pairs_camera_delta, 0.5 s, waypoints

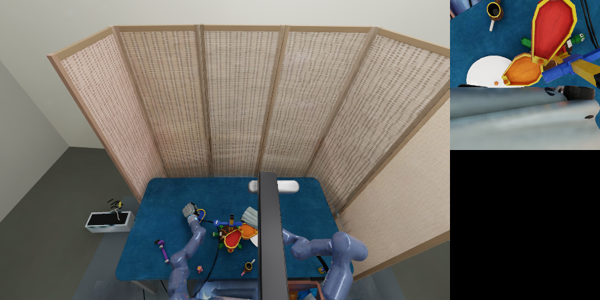R 133 396 1052, -5 66 75, -89 -36 26, 14, tips -31 89 127, -30 126 129, -28 83 92, -42 84 79, -72 97 93. L -187 423 1357, 61 23 76, -57 -55 62, 4, tips 15 89 119, 12 117 120, 15 85 84, 29 85 71, 58 99 87. Camera 1302, 0 -70 -72

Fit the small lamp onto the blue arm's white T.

R: position x=+0 y=+0 z=+0 rotation rx=+0.0 ry=+0.0 rz=-0.1 grip=+4 thumb thumb_x=+0 thumb_y=+0 thumb_z=+0 index index_x=+0 index_y=-1 index_z=+0 | L: position x=-5 y=-12 z=-11 rotation rx=+0.5 ry=-0.3 rz=-0.9 grip=-4 thumb thumb_x=+0 thumb_y=-1 thumb_z=+1 index index_x=+0 index_y=+1 index_z=+1 little little_x=+0 little_y=+0 little_z=+0
